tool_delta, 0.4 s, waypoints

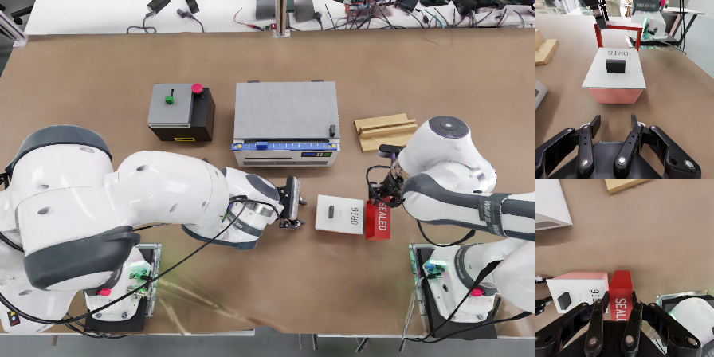R 331 813 196, -2 98 -20, 99 0 -14, 44. L 95 914 184, 68 72 -10, -12 -3 -99, 60. Camera 938, -2 95 32, 100 2 0

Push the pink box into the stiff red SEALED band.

R502492500501498500460 L508499502502503503499
